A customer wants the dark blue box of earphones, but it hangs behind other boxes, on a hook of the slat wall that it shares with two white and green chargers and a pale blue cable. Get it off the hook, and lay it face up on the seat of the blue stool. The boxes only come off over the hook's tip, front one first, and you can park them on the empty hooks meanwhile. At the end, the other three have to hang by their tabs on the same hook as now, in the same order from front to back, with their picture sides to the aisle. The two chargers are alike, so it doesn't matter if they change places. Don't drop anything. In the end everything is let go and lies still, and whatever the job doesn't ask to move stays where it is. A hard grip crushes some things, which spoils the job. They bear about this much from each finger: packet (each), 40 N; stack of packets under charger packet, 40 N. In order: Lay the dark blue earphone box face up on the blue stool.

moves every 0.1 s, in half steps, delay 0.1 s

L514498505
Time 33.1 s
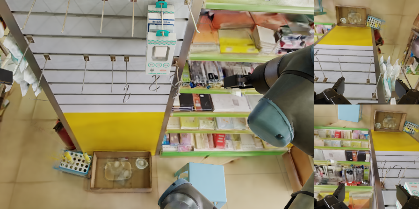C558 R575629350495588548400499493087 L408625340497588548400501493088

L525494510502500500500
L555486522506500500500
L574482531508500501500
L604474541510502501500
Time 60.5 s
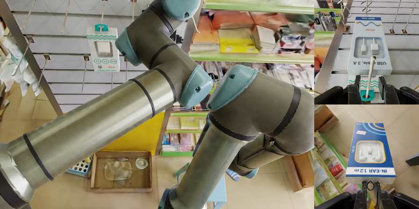C558 R597760349530595500440519422015 L517621407497570571400500495034

R508658497485480481490
R508658499483478481490
R508656499485478483490
R508656499485480483490
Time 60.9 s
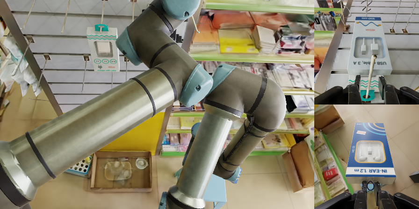C558 R598789349541591496453517413015 L517621408497570571400500495034

R508656497485480483490
R508658499485480481490
R508656497485478481490
R508656499485478483490
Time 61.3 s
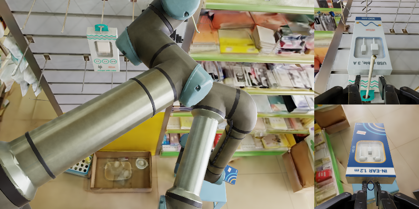C558 R600817349552585494467513407015 L517621408497570571400500495034

R508656497483478483490
R508656499483480483490
R506642496487482483490
R504630496489484485490
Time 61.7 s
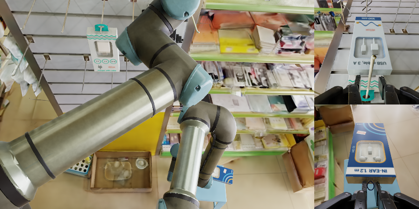C558 R602845349562579493480507402015 L517621408497570571400500495034

R502616496493488490490
R500612498492492493490
R500608498494494496490
R500608498494494494490
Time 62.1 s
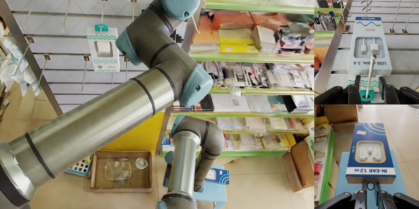C558 R603867349567574494488503401015 L517621408497570571400500495034

R500604496494492494490
R500598498494492494490
R498574498496494496490
R498552498
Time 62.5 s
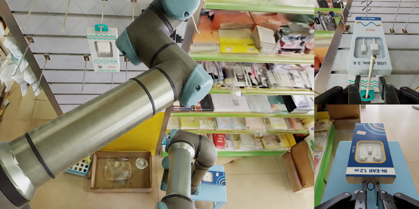C558 R603885349570572495492501400015 L517621408497570571400500495034

R498524496
R500510498
hold
hold
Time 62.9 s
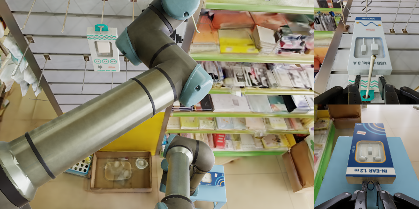C558 R603890349570571495493500400015 L517621408497570571400500495034

R502514496 L500500500500500500524
R504528494 L500500500500500500524
R504540494498500498490 L500500500500500500524
R502540494 L500500500500500500518
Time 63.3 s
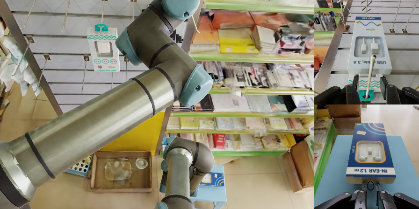C558 R603893349570571495493500400015 L517621408497570571400500495046

R502532496 L501488492500500500506
R500526498 L501476484
R500522500 L496460472
R500522500 L488452465
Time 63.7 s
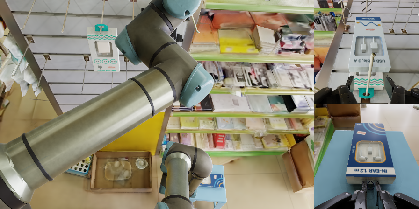C558 R604899348571570495493500400015 L517618406497570571400500495058

R500514498 L460460463
R500506498 L436476466
L402492466
L386494465
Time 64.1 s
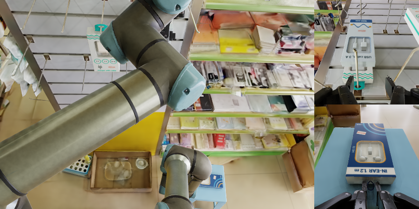C558 R604901348571570495493500400015 L509612399497570571400500495058

L372496464
L370496464
L378498466
L388498469
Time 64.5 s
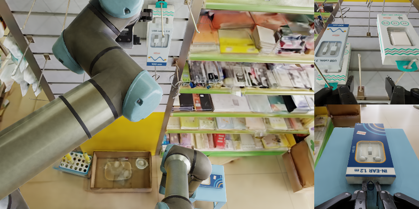C558 R604901348571570495493500400015 L486611393497570571400500495058

L417508483
L436516494
L467530512
L483536519
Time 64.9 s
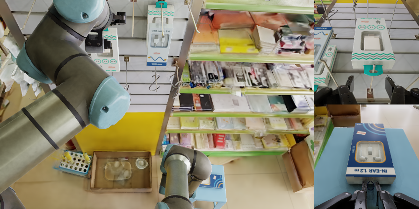C558 R604901348571570495493500400015 L472613390497570571400500495058

L496538524
L499534522
L499520514
L500510506
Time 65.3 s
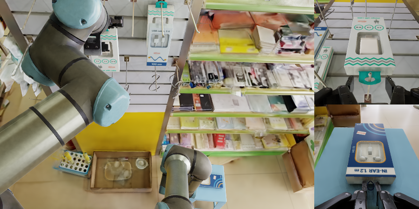C558 R604901348571570495493500400015 L470618393497570571400500495058

hold
hold
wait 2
R500500500500500500530 L500502500498500500460
R500500500500500500530 L500500500498500500460
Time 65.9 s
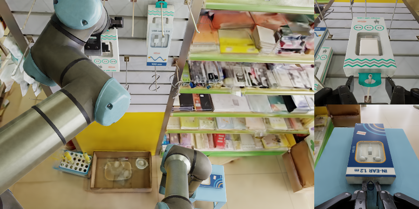C558 R604901348571570495493500400015 L470619394497570571400500495058

R500500500500500500530 L500500500500500500460
R500500500500500500521 L500498500500500500460
R500500500500500500508 L500500500500500500461
L500500500500500500461
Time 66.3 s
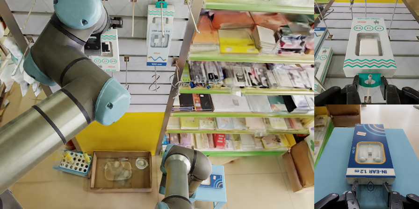C558 R604901348571570495493500400045 L470619394497571571400500495040

L500500500500500500461
hold
hold
hold
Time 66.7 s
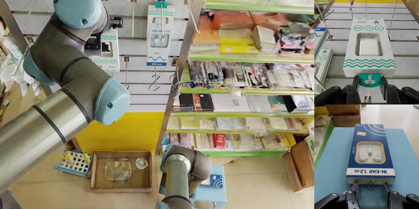C558 R604901348571570495493500400045 L470619394497571570400500495039

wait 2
R492490501 L500494496
R484478501 L501490492
R470458504 L501490486494500500490
R465446508 L501496484488500499490
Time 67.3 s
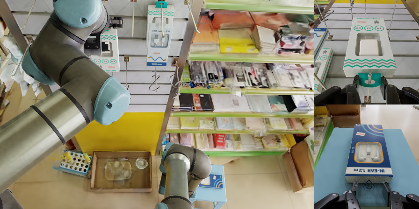C558 R602899347571570494493499400045 L470618393497571570400500495039

R463432510 L501500478476500498490
R467424508 L500502476470500498490
R471408508 L501500478474500498490
R474396506 L501500482482500499490
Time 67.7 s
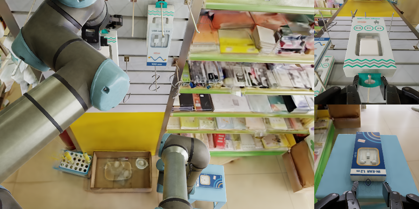C558 R595887348571570494493499400045 L471618389497581559400500495039

R473388508 L503498484492500499490
R472388506 L501492482
R476398506 L503490478
R478406507 L502488476
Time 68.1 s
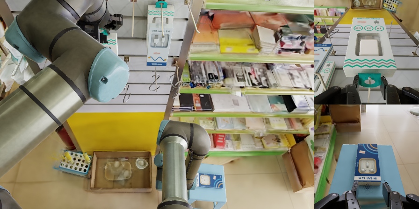C558 R590868348571570494493499400045 L471617386498584555400500495039

R486432507 L502484466
R488450505 L501480458
R496478504 L511478457
R496488504 L519482461
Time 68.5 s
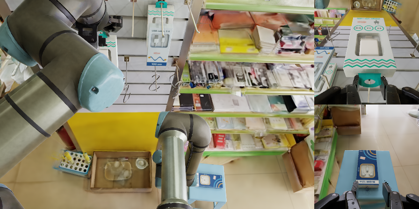C558 R588856349571570494493499400045 L471614380498584555400500495039

R500498504 L543490479
L561496492
L592502506
L610504507
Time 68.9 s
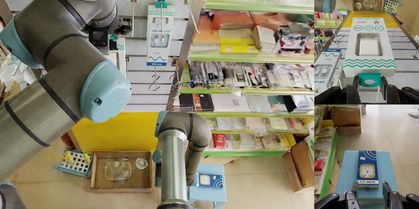C558 R588855349571570494493499400045 L480612376498584555400500495039

L624504508
L624506508
L618506510
L614506509
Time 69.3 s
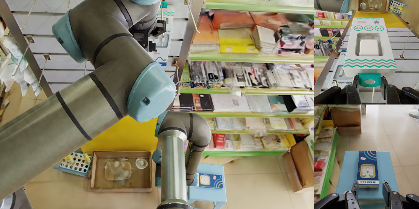C558 R588855349571570494493499400045 L501613378498584555400500495039

L590506510
L569506511
L535510516
L517510521
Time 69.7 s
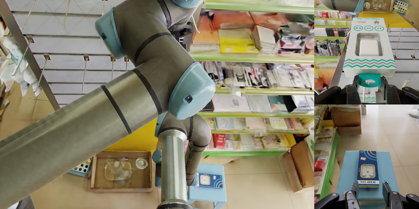C558 R588855349571570495493500400045 L517614380498584555400500495039

L503508514
L501502508
hold
hold
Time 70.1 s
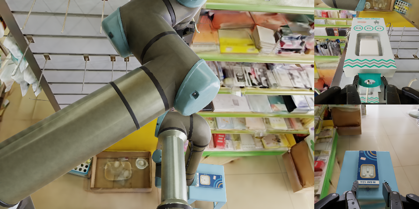C558 R588855349571570495493500400045 L518615382498584555400500495039

L499504508
L499508514
L499514522
L499516522
L498516524
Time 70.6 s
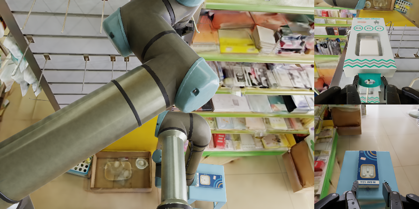C558 R588855349571570495493500400045 L518616385498584555400500495039

L499514522
L501514522
L501514520
L501512520
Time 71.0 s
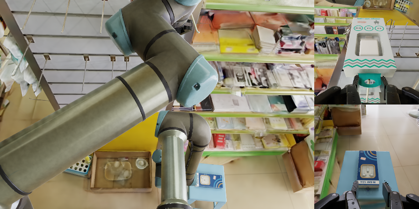C558 R588855349571570495493500400045 L517619388498584555400500495039

L499512518
L499510520508500501490
L501504520516500501490
L498502524524500502490
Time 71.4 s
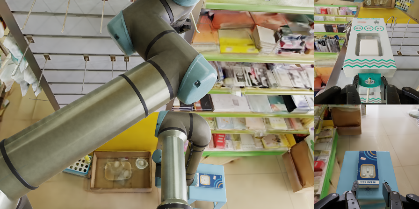C558 R588855349571570495493500400045 L517621392498582557400500495039

L500496524526500502490
L499498522524500502490
L501498518520500501490
L499498508510500501490
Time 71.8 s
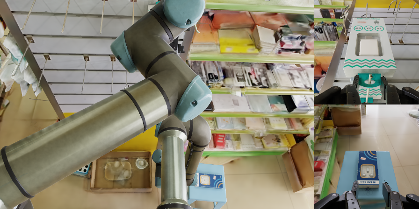C558 R588855349571570495493500400045 L517621396497573568400500495039

hold
hold
hold
hold
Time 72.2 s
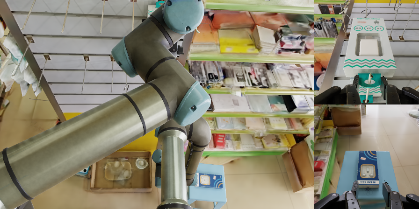C558 R588855349571570495493500400045 L517621397496571571400500495039

L500500500500500500519
L500500500500500500519
L500502500500500500519
L500502500500500500514
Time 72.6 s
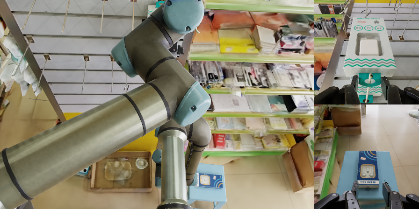C558 R588855349571570495493500400045 L517621397496571571400500495050

L501490492
L501480486
L500460470
L498448462
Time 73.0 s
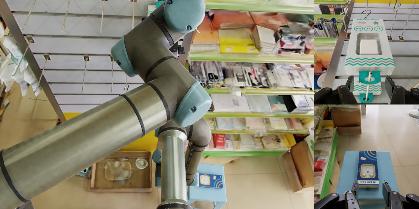C558 R588855349571570495493500400045 L517619395496571571400500495058

L488440441
L476444430
L469452426
L470460432
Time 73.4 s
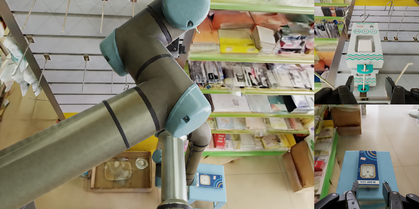C558 R588855349571570495493500400045 L515608385497571571400500495058

L477474448
L484482463
L493494484
L496496494
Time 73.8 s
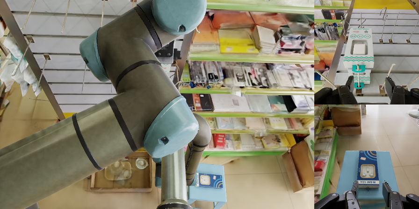C558 R588855349571570495493500400045 L511603376497571571400500495058

hold
hold
hold
hold
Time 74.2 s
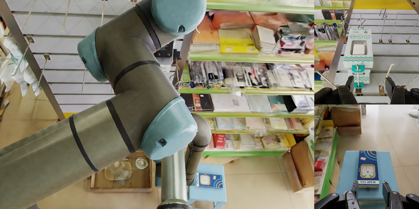C558 R588855349571570495493500400045 L511603375497571571400500495058

hold
hold
hold
hold
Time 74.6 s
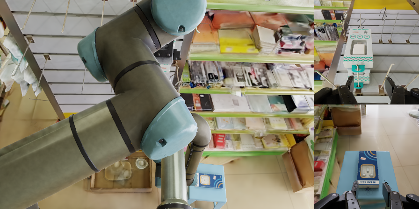C558 R588855349571570495493500400045 L511603375497571571400500495058

hold
hold
hold
hold
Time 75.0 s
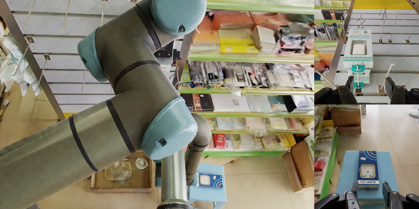C558 R588855349571570495493500400045 L511603375497571571400500495058

done
